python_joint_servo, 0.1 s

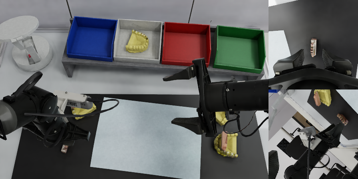R joints 13 82 -43 74 53 18, 273 -86 221, 22 83 -51, -75 -19 -63, 92. L joints -23 96 -48 1 47 -13, 243 192 63, 0 0 -100, 21 98 0, 43. Camera 1 -1 770, 48 0 -88, -2 -100 -1
right.servo_j([0.224, 1.440, -0.752, 1.291, 0.933, 0.313])
right.gripper.move(0.092)
left.servo_j([-0.406, 1.670, -0.836, 0.013, 0.819, -0.232])
left.gripper.move(0.043)

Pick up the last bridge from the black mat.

right.servo_j([0.228, 1.440, -0.758, 1.307, 0.949, 0.309])
left.servo_j([-0.400, 1.755, -0.796, 0.015, 0.692, -0.239])
left.gripper.move(0.042)
